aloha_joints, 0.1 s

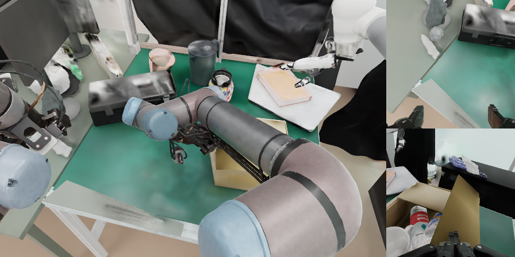R joints 119 -61 82 -77 -138 -58, 519 -90 201, 4 -83 -56, -98 -15 15, 0. L joints 73 -117 112 -104 -81 142, 410 359 371, 35 5 -94, 37 -93 9, 87. Camera 0 -1 892, 65 0 -76, 0 -100 0
[1.271, -2.049, 1.961, -1.822, -1.420, 2.483, 1.00, 2.077, -1.064, 1.431, -1.351, -2.414, -1.013, 0.00]

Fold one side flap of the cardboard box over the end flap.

[1.271, -2.049, 1.961, -1.822, -1.420, 2.483, 1.00, 2.063, -1.026, 1.413, -1.385, -2.422, -1.031, 0.00]
